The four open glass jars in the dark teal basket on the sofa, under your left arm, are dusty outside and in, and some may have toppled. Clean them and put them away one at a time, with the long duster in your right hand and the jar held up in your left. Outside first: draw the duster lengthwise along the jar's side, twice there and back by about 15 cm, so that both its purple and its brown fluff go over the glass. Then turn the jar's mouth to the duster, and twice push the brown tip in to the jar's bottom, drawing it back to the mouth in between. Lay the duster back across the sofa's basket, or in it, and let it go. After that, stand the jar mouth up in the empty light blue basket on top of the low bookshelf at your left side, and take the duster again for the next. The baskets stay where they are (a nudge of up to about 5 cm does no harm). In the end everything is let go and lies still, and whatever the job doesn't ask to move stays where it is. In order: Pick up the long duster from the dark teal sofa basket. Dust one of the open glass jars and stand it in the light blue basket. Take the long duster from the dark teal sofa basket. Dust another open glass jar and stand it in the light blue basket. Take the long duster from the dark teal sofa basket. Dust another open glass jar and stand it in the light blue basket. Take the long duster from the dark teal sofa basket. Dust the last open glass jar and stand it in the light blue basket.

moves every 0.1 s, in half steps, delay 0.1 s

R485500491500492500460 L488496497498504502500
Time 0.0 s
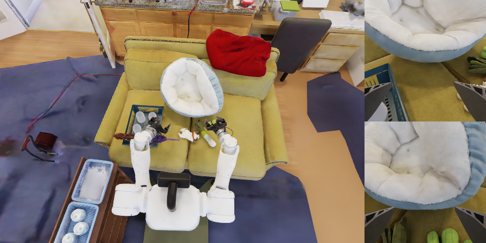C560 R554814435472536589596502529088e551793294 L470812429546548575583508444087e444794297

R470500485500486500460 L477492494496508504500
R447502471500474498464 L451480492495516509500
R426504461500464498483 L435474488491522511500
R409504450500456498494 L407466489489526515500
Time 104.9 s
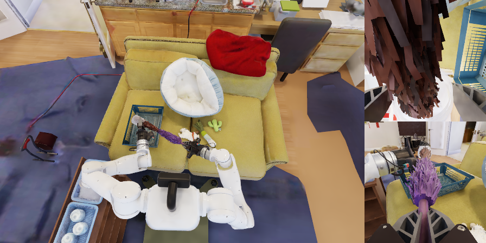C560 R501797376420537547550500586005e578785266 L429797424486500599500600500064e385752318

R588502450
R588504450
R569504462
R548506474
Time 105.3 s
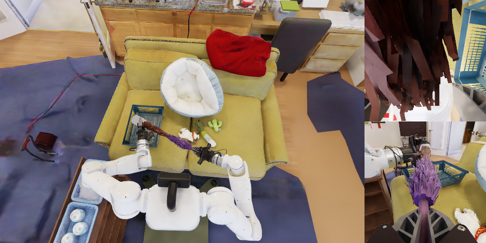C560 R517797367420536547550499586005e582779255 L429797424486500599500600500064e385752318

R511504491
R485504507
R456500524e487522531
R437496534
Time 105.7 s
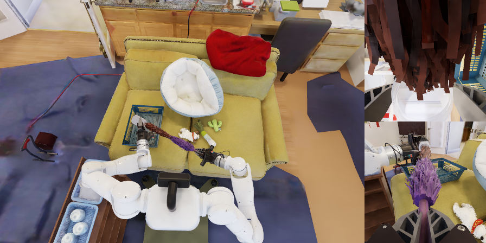C560 R518798366420538547551500586005e583778254 L429797424486500599500600500064e385752318

R423490541
R421492541
R429492539
R441494532
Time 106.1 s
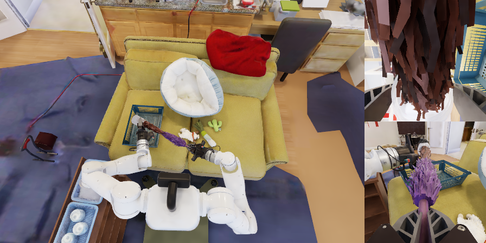C560 R505798374420538547551500586005e579784263 L429797424486500599500600500064e385752318

R456496524
R467496517
R485498509
R494496505
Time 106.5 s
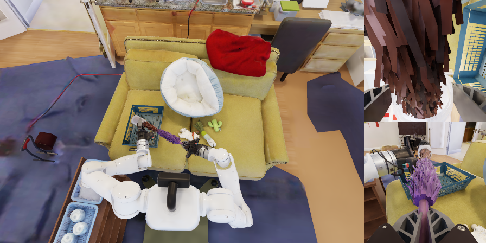C560 R497797378420537547550500586005e576787269 L428798424486500599500600500064e385752318

R498496502
R498498502
hold
R498498502
R498498502
R498498502
R511498493
R525498486
R555498467
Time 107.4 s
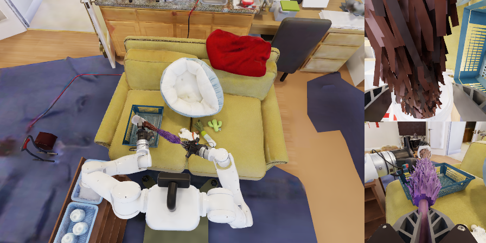C560 R498797378420537547551500586005e577786268 L429797424486500599500600500064e385752318

R576502453 L494502501
R599504443 L494502501
R611504436 L494502501
R592512447500498500496 L494502501
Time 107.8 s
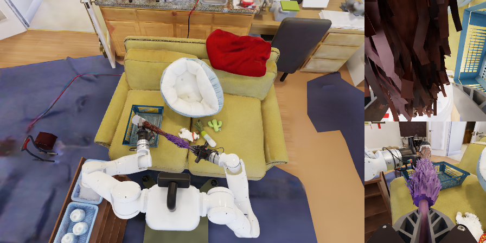C560 R514796369419536547550499587005e581781257 L429797424486500599500600500064e385752318

R569518460498496500496 L494502501
R557520467496494498496 L484500495497498494490e492482499
R557516467498494498496 L475496488495498486490e483474490
R516518495498494500496 L456480478496498474490
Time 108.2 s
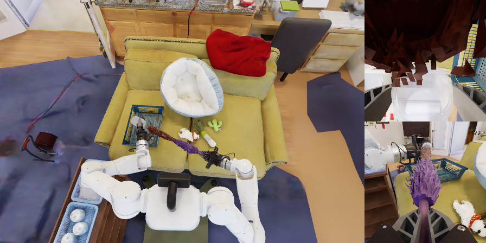C560 R528798361418536544547499588005e584776251 L427798423485502599504600498064e384750316

R474522522498492500497 L439478469493496465490
R453516536500490500497 L418474461490494457490
R453516538500492500497 L412472456489494451490
R451514539500492500497 L405468450489490451490
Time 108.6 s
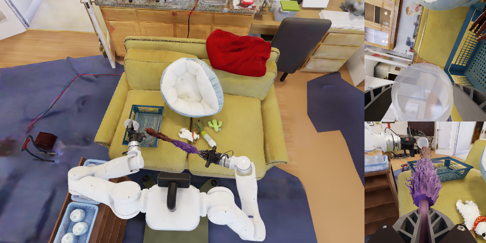C560 R523802365415536540542500591005e586777257 L414796416485513598532594492064e376739305

R449512539500492500497 L405470447489490451490
R450510541500494500497 L409472432491488451490
R450510541500494500497 L406478418492484453490
R429516557502492500497 L417490403492482457490
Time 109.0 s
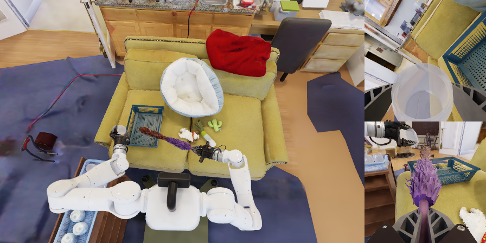C560 R514805373414536536538500592005e584781269 L396791404485527595565575489064e370722284

R408520573502490500497 L422498393490480461490
R397520578500488500497 L435508383491478465490e529414425
R399520582500488500497 L443510379493476469490e537418438
R400530575500490500497 L450520376491478471490
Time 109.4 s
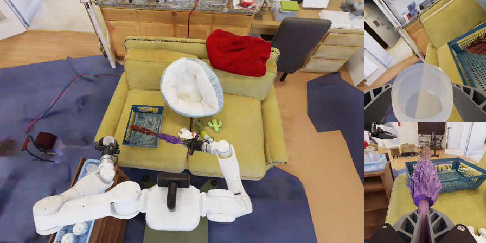C560 R496811387412537530532500595005e576786287 L381791382481536591585552497064e374705266

R402540567500490500497 L450520374491476471490
R424552543500494500497 L448518374491474473490
R446556525 L450518374491476473490
R475550508 L450518374493476472490
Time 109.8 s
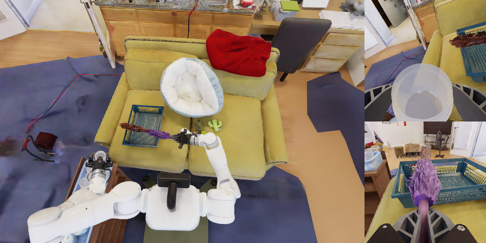C560 R478819398410536526527499596005e565787302 L371794358475545586594533510064e384692255

R488536501 L446518374493474472490
R500518502 L444520375491474473490e543450492
R500506500 L446516374491476473490e540458494
L451514386492480477490
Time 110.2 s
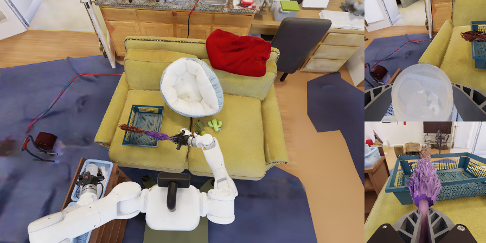C560 R476825399410536525527499596005e562788304 L362797333472554579596512526064e393682251

L455510400494480480490
L467508429497486484490
L477506448497490490490
L488502477498496496490
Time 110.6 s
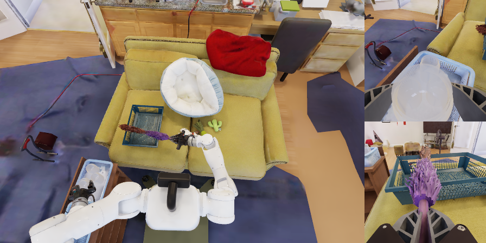C560 R476825399410536526527499596005e562788304 L354799316471561574593501537064e398678249

L495500492
Le505502489
Le505504489
hold
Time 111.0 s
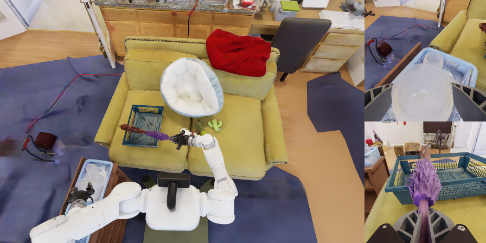C560 R476825399410536526527499596005e562788304 L353800313470562572593500538064e399678248

hold
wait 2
R500500498500500500533 L500518500
R500500498500500500533 L498536498
R500500500500500500523 L498566500
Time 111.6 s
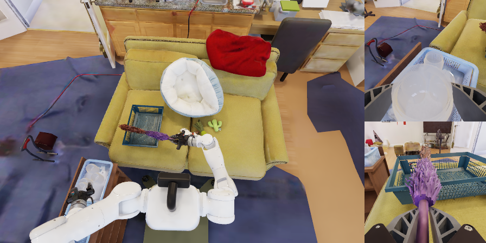C560 R476825399410536525527499596023e562788304 L353802313470562573593500538064e397681247

R500502500500500500505 L498586502
R514492495 L504594504
R525480492 L504592504e455588492
R549464489 L504574502e472574484
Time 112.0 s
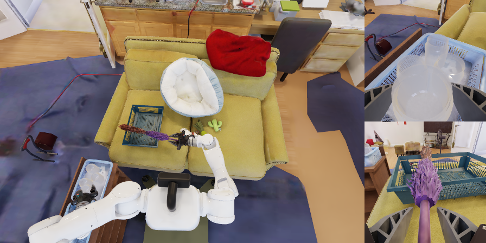C560 R477824398410537525527499596037e563788303 L353818313470562572593501538064e387693249

R563454484 L501552506
R555460487 L501530506
R539470490 L500516504
R520486494 L500508502e508516479
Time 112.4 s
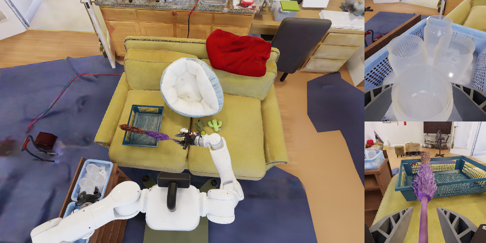C560 R488817396410537525527499596037e569786300 L353828313471562573593500538064e383703247

R508496499 L500506502e512514475
L498500504
hold
hold
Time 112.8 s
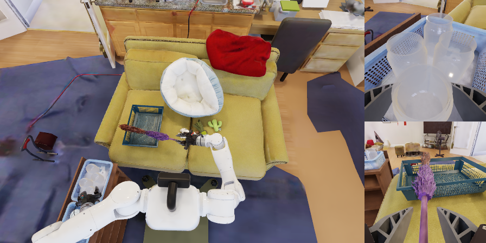C560 R489816395410537525527499596037e571786299 L353829313470562573593500538064e384705244

hold
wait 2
L500500500500500500514
L500500500500500500512
L500500500500500500510
